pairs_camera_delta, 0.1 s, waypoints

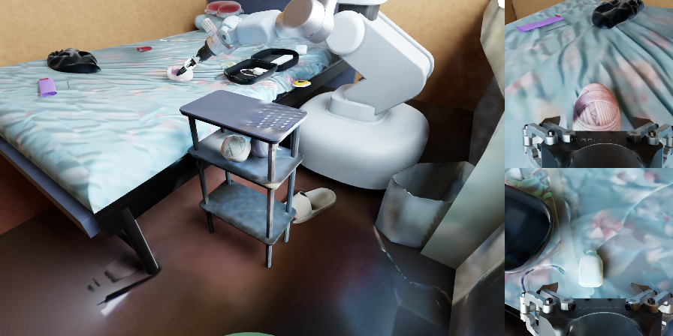R 328 -796 1445, -39 68 63, 20 -60 77, 103. L -304 -418 1115, -79 34 52, 25 -59 77, 103. Camera 407, -2 -79 -61

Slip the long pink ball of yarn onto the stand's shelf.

R: position x=+0 y=+1 z=-1 rotation rx=+0.0 ry=+0.0 rz=-0.1 grip=+1 | L: position x=-9 y=+3 z=+8 rotation rx=+0.3 ry=+0.0 rz=+0.0 grip=+1
